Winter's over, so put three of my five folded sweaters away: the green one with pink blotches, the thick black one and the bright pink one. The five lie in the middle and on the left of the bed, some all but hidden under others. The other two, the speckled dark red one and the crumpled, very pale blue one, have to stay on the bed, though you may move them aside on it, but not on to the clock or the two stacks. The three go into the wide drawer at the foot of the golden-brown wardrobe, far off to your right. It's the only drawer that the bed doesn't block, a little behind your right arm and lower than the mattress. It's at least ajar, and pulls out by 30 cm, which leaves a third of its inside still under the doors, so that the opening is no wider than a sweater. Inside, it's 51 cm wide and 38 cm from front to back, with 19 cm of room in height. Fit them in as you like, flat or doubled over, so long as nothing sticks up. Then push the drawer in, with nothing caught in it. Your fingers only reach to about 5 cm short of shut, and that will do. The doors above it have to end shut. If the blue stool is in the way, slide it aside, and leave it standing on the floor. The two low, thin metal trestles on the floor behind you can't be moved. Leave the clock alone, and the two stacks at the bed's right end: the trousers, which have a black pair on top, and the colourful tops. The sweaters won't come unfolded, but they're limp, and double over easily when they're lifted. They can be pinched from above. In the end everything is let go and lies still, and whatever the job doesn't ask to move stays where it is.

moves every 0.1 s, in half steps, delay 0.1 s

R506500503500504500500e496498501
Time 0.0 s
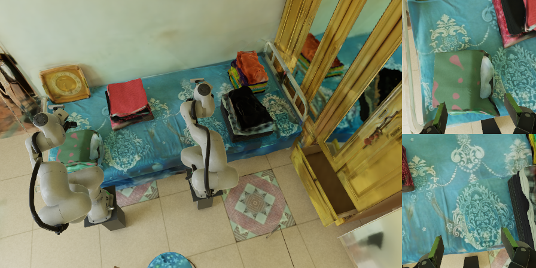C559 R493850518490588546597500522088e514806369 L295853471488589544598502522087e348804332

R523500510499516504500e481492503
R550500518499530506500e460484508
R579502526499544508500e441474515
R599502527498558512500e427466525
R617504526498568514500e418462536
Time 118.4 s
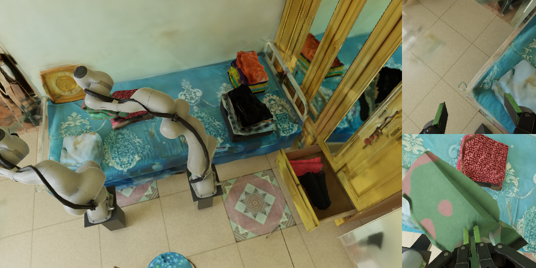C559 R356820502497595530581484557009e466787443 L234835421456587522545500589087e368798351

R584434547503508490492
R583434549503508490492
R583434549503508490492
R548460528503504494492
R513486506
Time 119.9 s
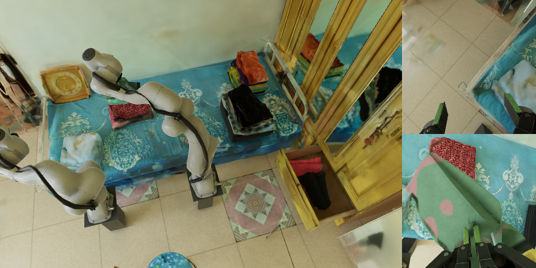C559 R377804515508594533583475550009e470786444 L234835421456587522545500589087e368798351

hold
hold
hold
hold
hold
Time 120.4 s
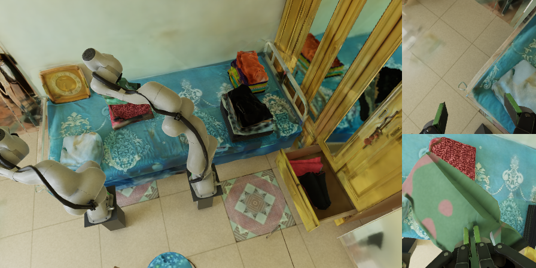C559 R377804515508594533583475550009e470785444 L234835421456587522545500589087e368798351

hold
hold
hold
hold
hold
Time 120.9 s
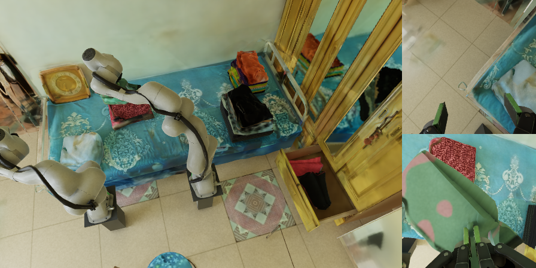C559 R377804515508594533583475550009e470785444 L234835421456587522545500589087e368798351

hold
hold
hold
hold
hold
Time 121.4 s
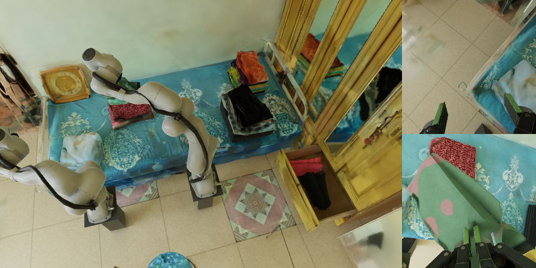C559 R377804515508594533583475550009e470785444 L234835421456587522545500589087e368798351

hold
hold
hold
hold
hold
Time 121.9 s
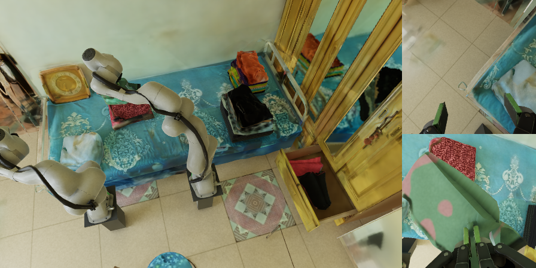C559 R377804515508594533583475550009e470785444 L234835421456587522545500589087e368798351

hold
hold
hold
hold
hold
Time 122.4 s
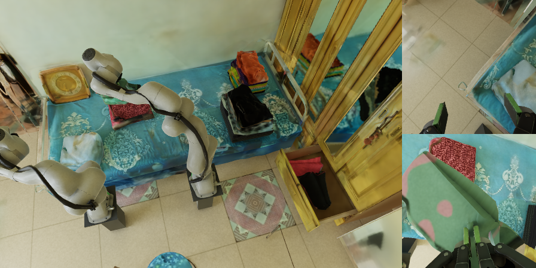C559 R377804515508594533583475550009e470785445 L234835421456587522545500589087e368798351

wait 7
R501500504e500500502
R511500518e503500505
R526502540498502500492e506500511
R543502561496504499492e512498516
R557504576496504499492e515498519
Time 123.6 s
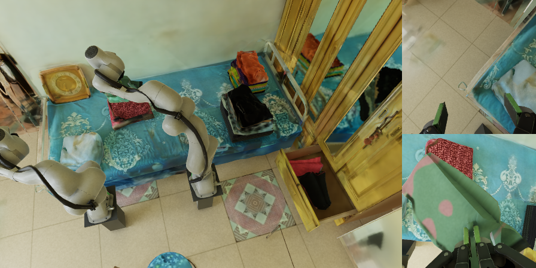C559 R381804521509594533584475549009e471785446 L234835421456587522545500589087e368798351

R571504590496504501492e521498521
R590504601496506501492e527496522
R609504610494508501492e529496525
R624504612494508501492e531498525
R642506615493508503492e537496524
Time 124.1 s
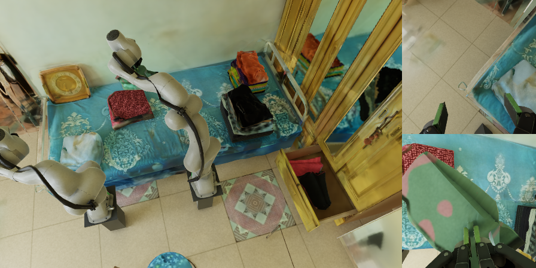C559 R405805547511595528587477544009e477785452 L234835421456587522545500589087e368798351

R665506614495510503492e544494519
R682504605497510504492e548494515
R698504595497510504492e551494512
R716504582497510506492e551494508
R730504568499512506492e552496504
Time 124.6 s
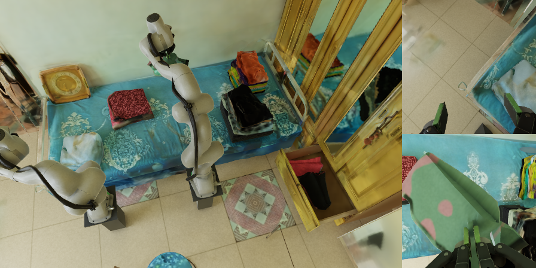C559 R460806578511597523592482534009e491783457 L234835421456587522545500589087e368798351

R742502547501514506492e551494498
R751502526501514504492e552494492
R756502505503512505492e550496489
R758500481506514503492e547496483
R756498454506514503492e544494476
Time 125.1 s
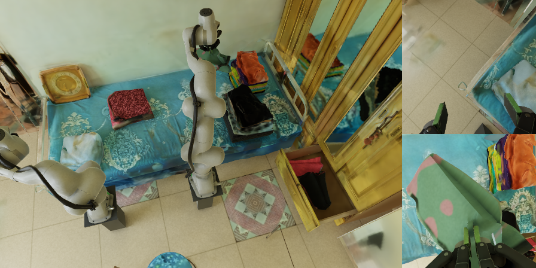C559 R522806583511597523596484521009e503782456 L234835421456587522545500589087e368798351

R749498431506514501492e540496476
R744500414508514501492e536496475
R731500392508516499492e533496469
R714496371506516499492e527496468
R698494358507514497492e523496467
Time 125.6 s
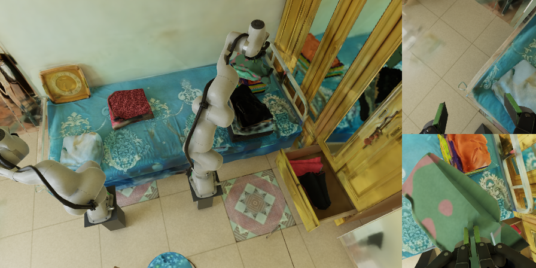C559 R588806560515595527598483505009e513781448 L234835421456587522545500589087e368798351

R681496348507514495492e517496466
R660496342507514493492e512496463
R636496337507514493492e505496464
R618494340507514493492e505496468
R601496343505514493492e502498472
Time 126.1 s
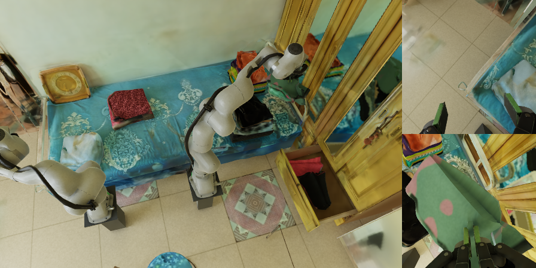C559 R633804517524592529597478489009e518781440 L234835421456587522545500589087e368798351

R583496355503512492492e502498476
R565496366503510492492e499498480
R551496380503508494492e498498484
R538496399501508494492e498498488
R528496423501506496492e499500492
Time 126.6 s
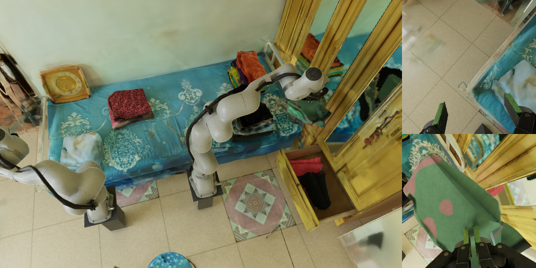C559 R652803480533590528593472478009e518780434 L234835421456587522545500589087e368798351

R518498448501504496492e497500495
R508498473e498500500
R503498492e498500502
R499498504
hold
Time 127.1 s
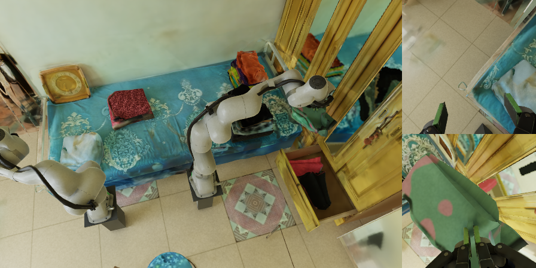C559 R655803469536589527592470475009e518780432 L234835421456587522545500589087e368798351

hold
hold
hold
hold
hold
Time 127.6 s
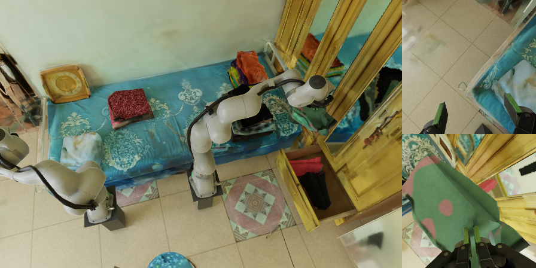C559 R655803470536589527592470475009e519780432 L234835421456587522545500589087e368798351

R513514496e510502502
R549550483502500502492e536510505
R599602461504500503492e576522508
R640654432506502503492e611538503
R653690402508504503492e627556489
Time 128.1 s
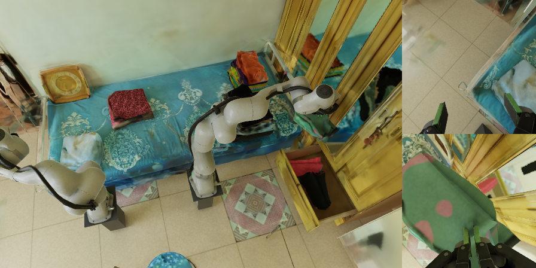C559 R668818463534590528593472474009e528784432 L234835421456587522545500589087e368798351

R645716374510506503492e632572474
R628734352510510502492e628586459
R602742338510514500492e613596447
R567730340510514500492e592596439
R536702356508514499492e570590440
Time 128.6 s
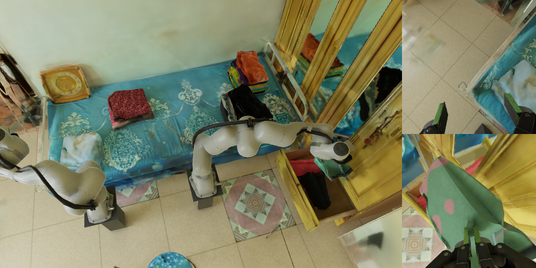C559 R700879425535588532590478463009e559803424 L234835421456587522545500589087e368798351

R517652391506512499492e546572452
R507586440502506498492e525542471
R504524486e507514493
R503494507
R499496506
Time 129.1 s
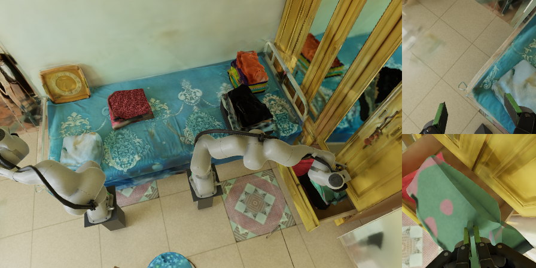C559 R703907404538587532587478456009e568817414 L234835421456587522545500589087e368798351

R496502501
R496502501
hold
hold
hold
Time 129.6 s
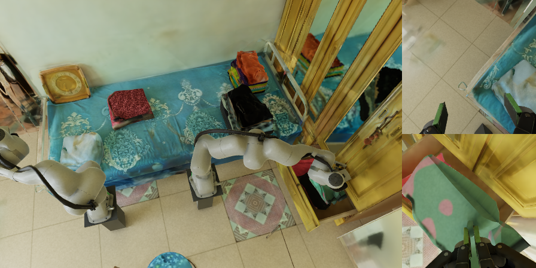C559 R703907405538587532587479456009e568817415 L234835421456587522545500589087e368798351

hold
hold
hold
hold
hold
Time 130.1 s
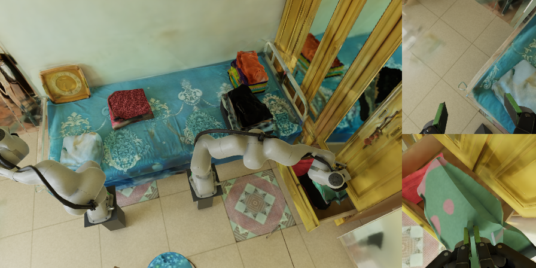C559 R703907405538587532587479456009e568817415 L234835421456587522545500589087e368798351

hold
hold
hold
hold
hold
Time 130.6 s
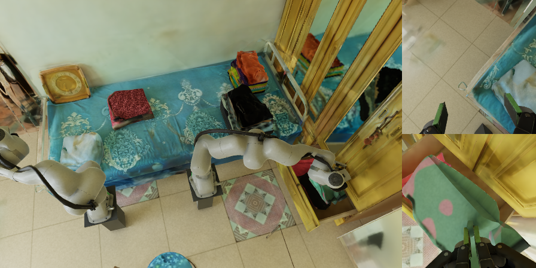C559 R703907405538587532587479456009e568817415 L234835421456587522545500589087e368798351

hold
hold
hold
hold
hold
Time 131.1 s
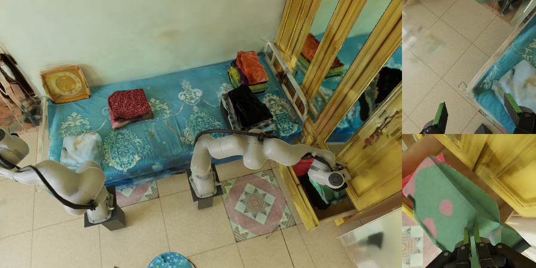C559 R703907405538587532587479456009e568817415 L234835421456587522545500589087e368798351

hold
hold
hold
hold
hold
